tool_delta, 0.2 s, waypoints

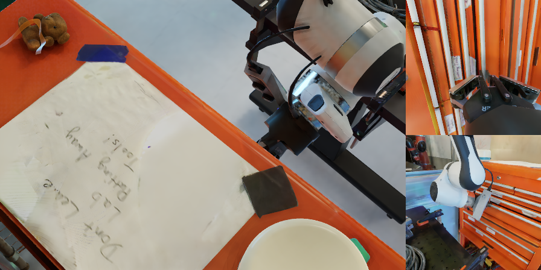R 34 783 316, -71 41 -57, 33 91 26, 15. Camera 874, 0 88 47, 100 0 0

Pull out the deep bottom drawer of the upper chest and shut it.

R499496509501500500485
